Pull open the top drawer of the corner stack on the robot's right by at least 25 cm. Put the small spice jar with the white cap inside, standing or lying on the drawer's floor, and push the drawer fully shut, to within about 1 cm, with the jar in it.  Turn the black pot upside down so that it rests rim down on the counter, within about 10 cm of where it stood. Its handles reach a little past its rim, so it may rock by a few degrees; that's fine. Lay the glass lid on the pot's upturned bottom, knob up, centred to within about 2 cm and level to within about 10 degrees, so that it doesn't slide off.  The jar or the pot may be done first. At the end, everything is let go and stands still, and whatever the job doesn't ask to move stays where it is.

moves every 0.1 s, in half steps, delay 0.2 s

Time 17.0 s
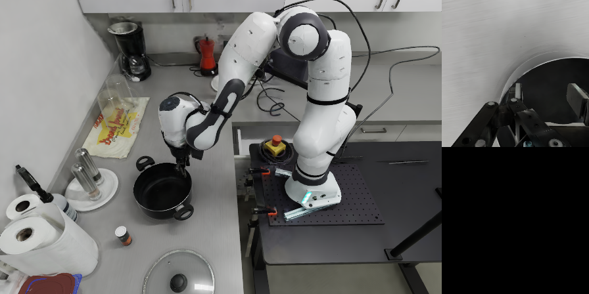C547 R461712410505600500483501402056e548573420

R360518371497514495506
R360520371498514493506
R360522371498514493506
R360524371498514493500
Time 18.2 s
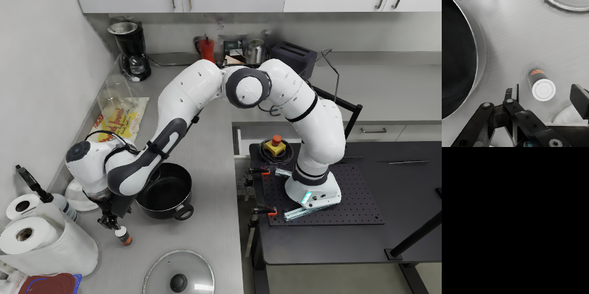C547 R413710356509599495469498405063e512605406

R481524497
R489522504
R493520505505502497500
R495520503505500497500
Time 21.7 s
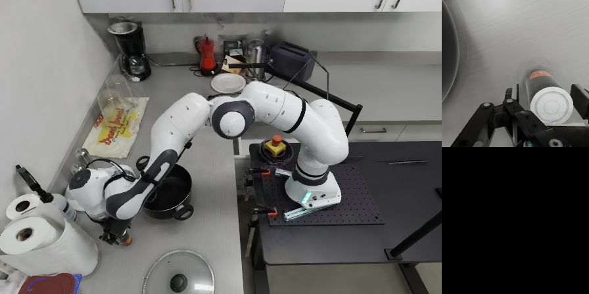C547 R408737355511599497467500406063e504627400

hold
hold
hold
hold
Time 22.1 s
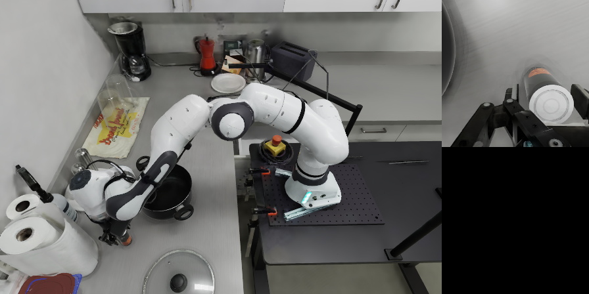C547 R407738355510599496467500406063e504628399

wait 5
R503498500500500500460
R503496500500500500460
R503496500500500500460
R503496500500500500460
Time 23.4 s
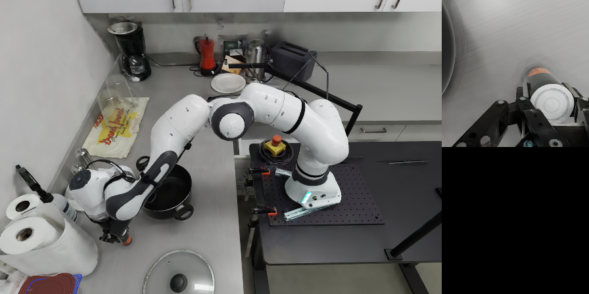C547 R406737355510599496467500406041e504626400

R566348577
R585332595
R612346615501496493490
R633368631502494491490
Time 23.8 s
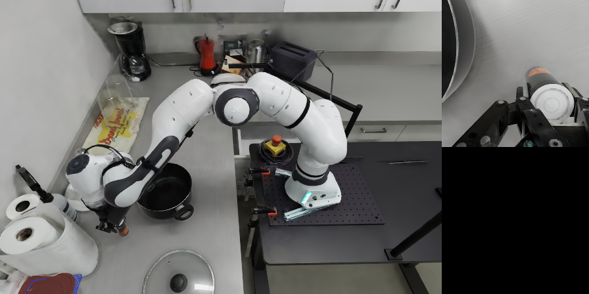C547 R407722360507600496467499406041e508615405

R652416646502490491490
R659454655501490493490
R659482655500488494490
R655494654500488497490
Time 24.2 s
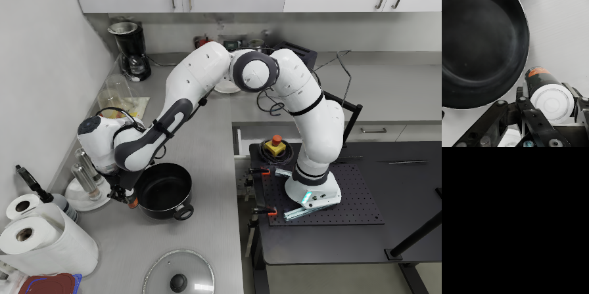C547 R419704380508600497470500405041e520595416

R650494650498486499490
R644488645499486502490
R641484643499486502490
R637480642500486503490
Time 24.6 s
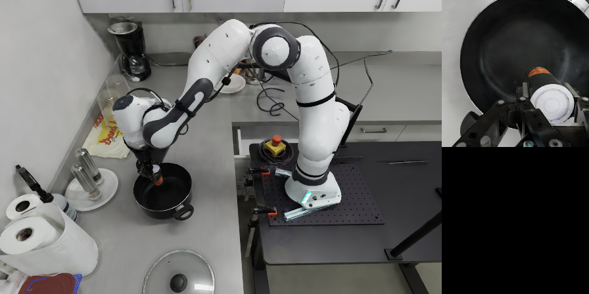C547 R438705405511599498476501403041e535582423

R635480640500486503490
R631480639500486503490
R628482640500486503490
R623484640502486504490
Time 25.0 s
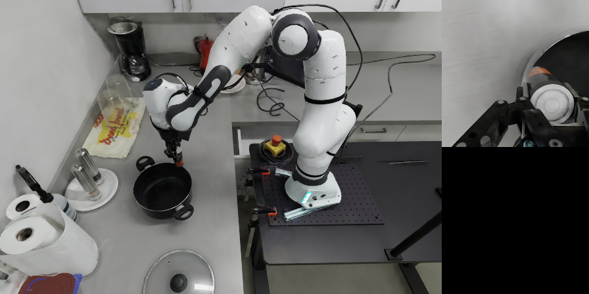C547 R457704429512599498484500401041e548574425

R619484642500486506490
R616484642500486506490
R617488641500486506490
R615492639502488504490
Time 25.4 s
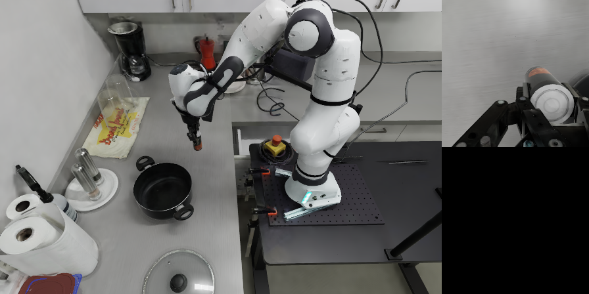C547 R475704453512599499491500400041e558569423

R618506631502488504490
R620518625499488504490
R625536613500490503490
R630552607500490503490
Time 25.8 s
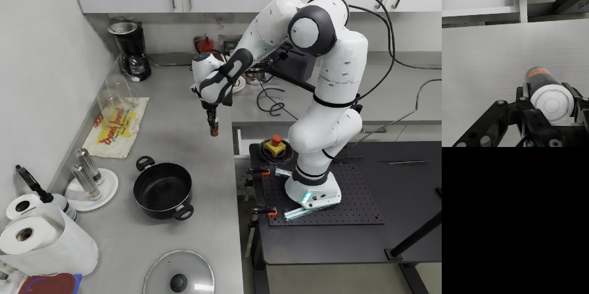C547 R494705476512599499496500400041e564568424

R630572594503492503490
R628588584500494503490
R626604574
R624612570
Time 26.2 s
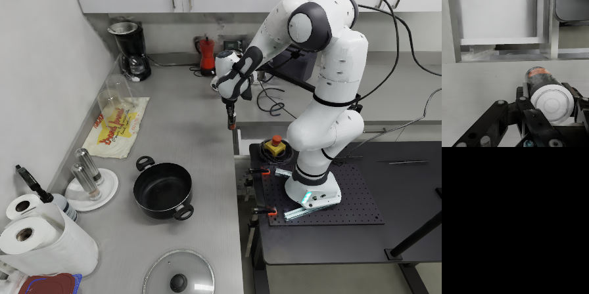C547 R515712493512599500499500400041e568569430

R609628563
R594640556
R560658540
R533670533
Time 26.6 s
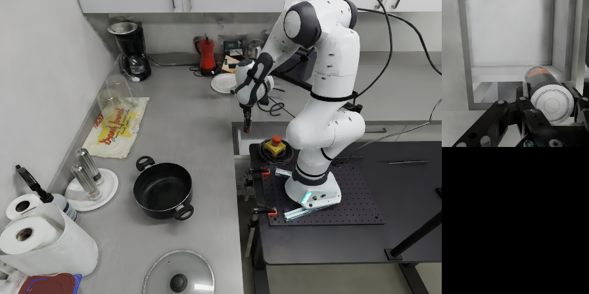C547 R536729503512599500500500400041e570575443

R505680525
R489686519
R480680517
R479672519
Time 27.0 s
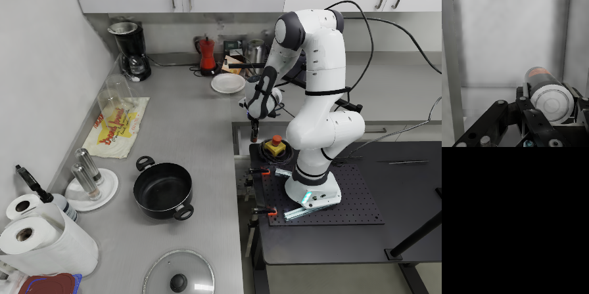C547 R545751505510599499502499400041e568588459

R480648520
R485626521
R485596521
R486572520
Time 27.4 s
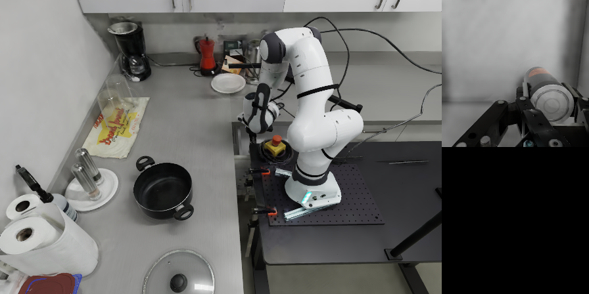C547 R545774505511599498502498400041e560607471

R486546517
R487526515
R488514511
R488508508
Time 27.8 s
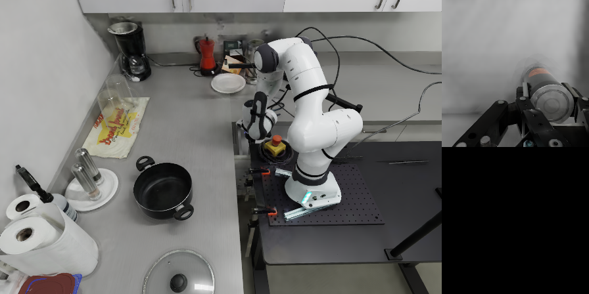C547 R545784506511599498502498400041e557616474

R489506507
R489506504
R490506502
R494506500
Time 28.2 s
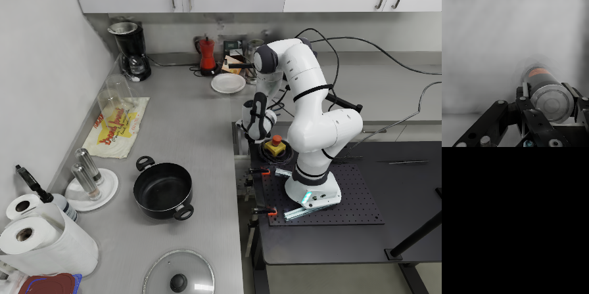C547 R544784507511599499502499400041e556617475

R497504500
hold
hold
hold
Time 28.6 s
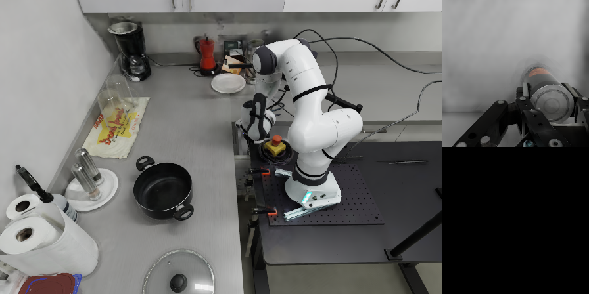C547 R543785507511599500501499400041e555618475

hold
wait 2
R500498500500500500517
R500498500500500500517
R500472500500500500517
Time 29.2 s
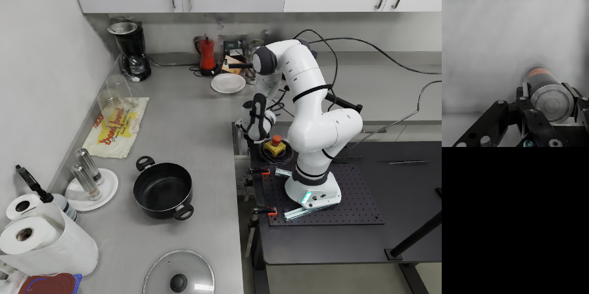C547 R543785507511599500501500400041e555618475

R500448500500500500513
R497396497500500500496
R496350489498500499493
R478320458497500497467
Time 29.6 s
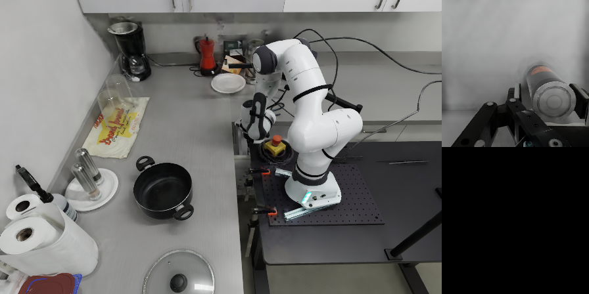C547 R542783509510599501501501400058e556616474

R464304431495500496475
R439344380495498493460
R423392341494500492466
R440442308494500492470
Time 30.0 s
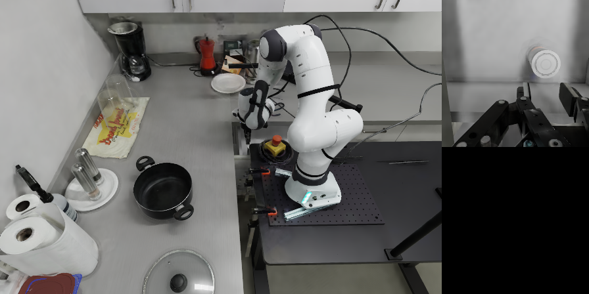C547 R535763508509600503501502400035e558600466

R461474295495502490479
R493500322496502492489
R513516354
R520542415
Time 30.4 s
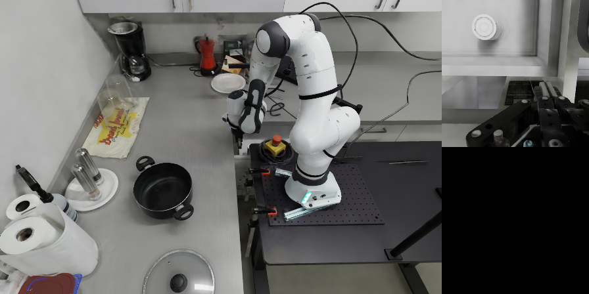C547 R524755482511599500502500400001e552590454

R519566459
R514560496
R510548516
R503528537
